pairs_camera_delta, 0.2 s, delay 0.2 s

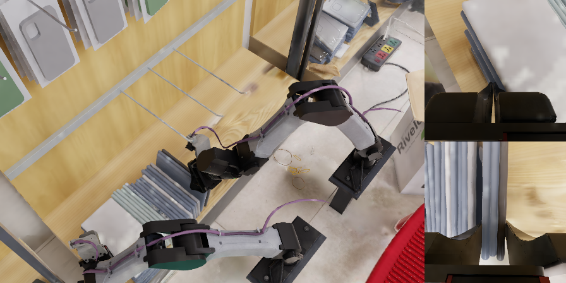R -49 124 1321, -67 12 73, 61 -47 63, 34. L -296 319 1234, -22 -46 86, 92 -40 3, 0. Camera 1274, 0 -54 -84

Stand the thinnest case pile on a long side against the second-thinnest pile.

R: position x=+9 y=+6 z=+9 rotation rx=-1.2 ry=+0.1 rz=-1.0 grip=+12 | L: position x=+0 y=+0 z=+0 rotation rx=+0.0 ry=+0.0 rz=+0.1
